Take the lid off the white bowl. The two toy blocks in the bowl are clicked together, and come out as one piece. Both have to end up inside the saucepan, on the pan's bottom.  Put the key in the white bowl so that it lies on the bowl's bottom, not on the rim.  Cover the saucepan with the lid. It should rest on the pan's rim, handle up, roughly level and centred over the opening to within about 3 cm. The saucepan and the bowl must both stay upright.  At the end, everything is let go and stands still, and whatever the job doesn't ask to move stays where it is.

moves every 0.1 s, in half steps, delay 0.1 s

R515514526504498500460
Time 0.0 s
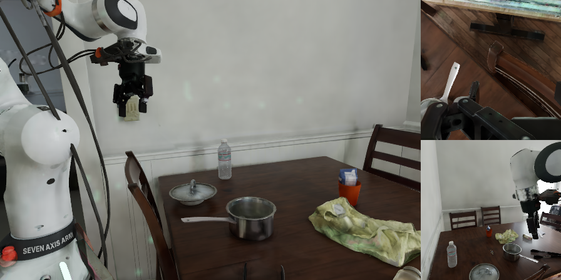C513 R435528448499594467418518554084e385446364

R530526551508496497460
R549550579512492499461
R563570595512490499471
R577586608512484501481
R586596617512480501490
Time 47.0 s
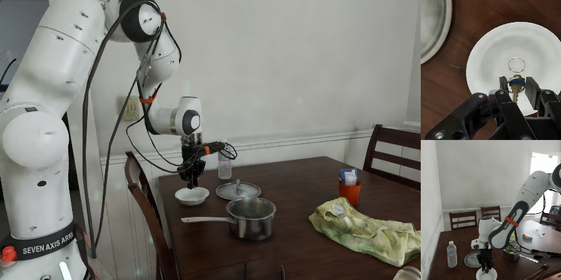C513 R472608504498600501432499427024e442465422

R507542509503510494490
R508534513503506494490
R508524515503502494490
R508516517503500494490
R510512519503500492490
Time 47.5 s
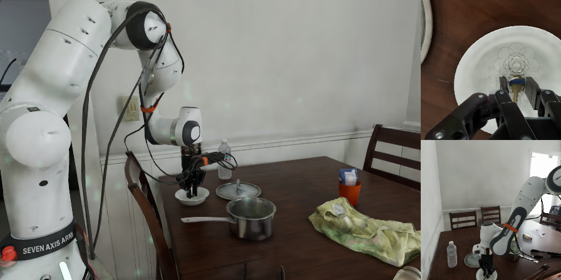C513 R472616502497600501428499430024e444468425

R510510521503500492490
R506512515501500494490
R501514510498500496490
R503510510500500496518
R505506511499500494518
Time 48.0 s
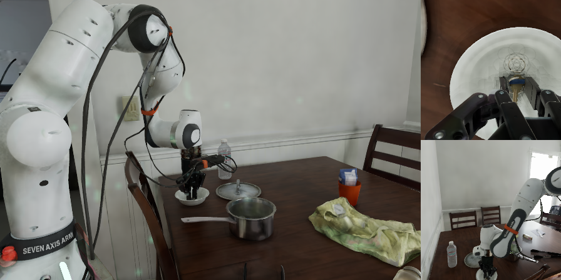C513 R471618502497600500428498430024e444470426

R508500513499500494518
R510498515501500494510
R508496515501500494500
R508498515501500494500
R506498513
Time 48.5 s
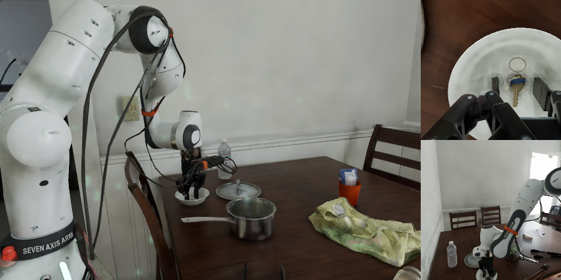C513 R471619502498600500428498430042e445470426

R503500510
R501500506
hold
hold
hold
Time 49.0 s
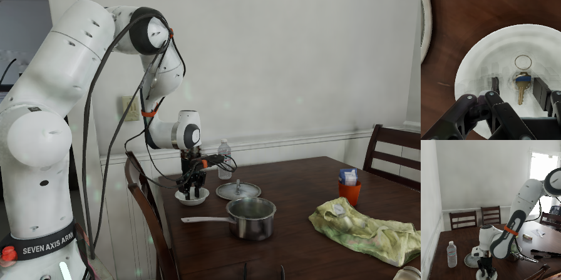C513 R472619503500600500428500430042e445470426

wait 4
R497476492498500502500
R494452487494500503500
R511414493494512503500
R528380499494524503500
R568372514496546502500
R598378525496560504500
R621408536496574504500
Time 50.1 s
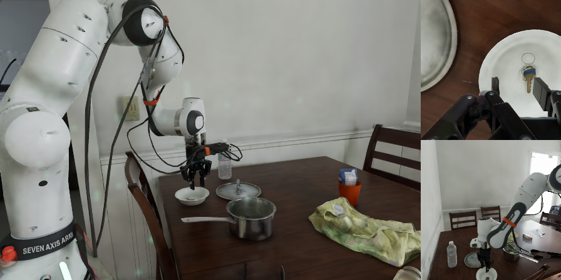C513 R479605506501600499419500441042e443467423

R636438545497582506500
R641468552497584506500
R640492560499584508500
R622532562499572508500
R602564561499562508500
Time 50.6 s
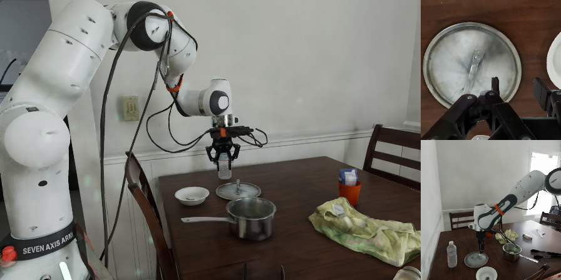C513 R507592512502600498401502488042e447471424

R569588556503546508500
R544598551505536505500
R523586544506522503500
R515570539508512501500
R503548524504506504500
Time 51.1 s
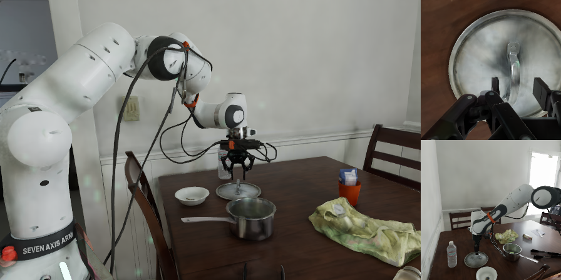C513 R520607518502600499401502513042e455487432

R495534511501504506500
R495518505499504506500
R495506505501502506500
R495500505
R495498505
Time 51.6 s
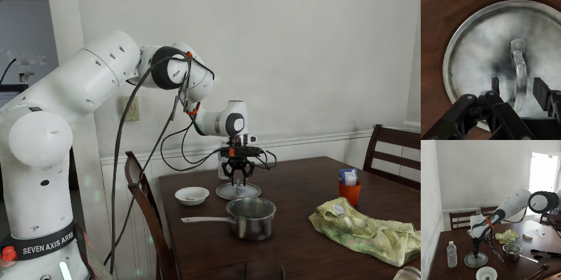C513 R520613520502600500401502515042e456492434

R492498503
R492500503501502506500
R492500501
R494500501
hold
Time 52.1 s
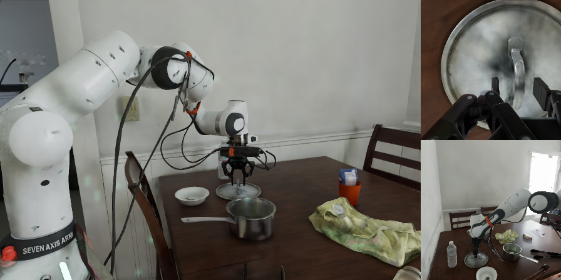C513 R520613520500600501401500517042e456493434

hold
hold
hold
hold
hold
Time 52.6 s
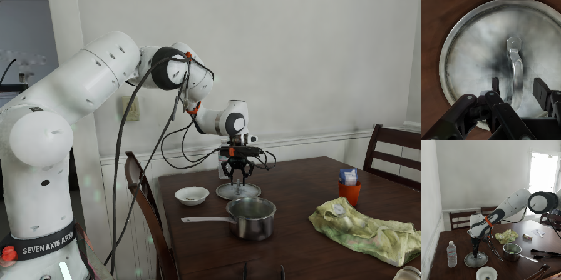C513 R519613520499600500401499516042e456493435

hold
R500500498500500500460
R500500498500500500460
R500500498500500500462
R500500498500500500471
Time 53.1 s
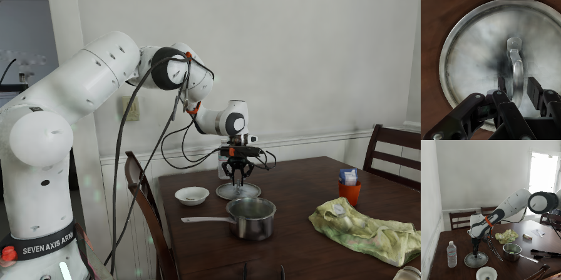C513 R519613520499600500401499516024e456493435

R500500498500500500481
R500500500500500500488
R500500500500500500488
R500500500500500500488
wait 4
R495474495498500502490
R491450489494500503490
R493406475
R494368464
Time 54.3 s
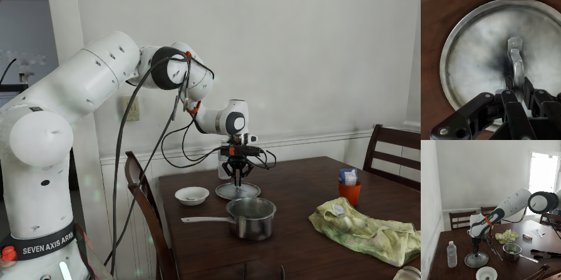C513 R519611520499600499401499516012e455491434

R504354429504500498490
R508358392507500495490
R502392347506500497490
R493426318506500497490
R483452305
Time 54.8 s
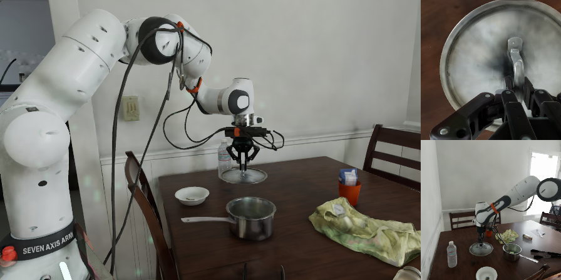C513 R524591507500600500401500516012e452476425

R473466302
R469468306
R468464310
R469464324503500494490
R473466338503500494490
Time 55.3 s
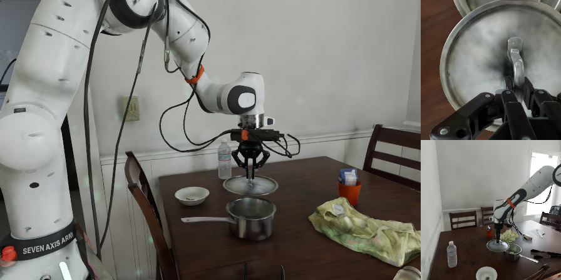C513 R526587472499600500401499516012e447461409

R474478366503498494490
R477488390503498494490
R481502422503498494490
R484510446503498494490
R486514469503500494490
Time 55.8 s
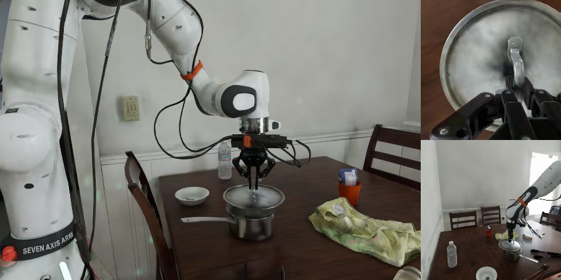C513 R524587449499600500401499516012e441454400

R488514483504500496490
R491510493504500496490
R496510498504498496490
R500508500503498494490
R502510500503500494490
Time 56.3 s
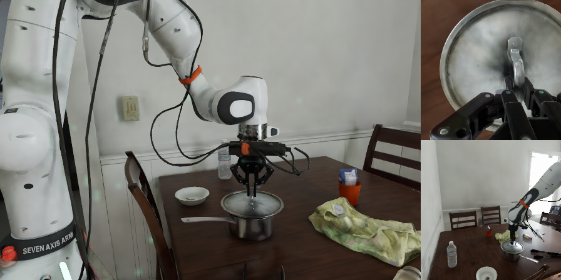C513 R522591446499600500401499516012e442454399

R496512496502500498490
R489512493
R491508495
R496502496
R498498498
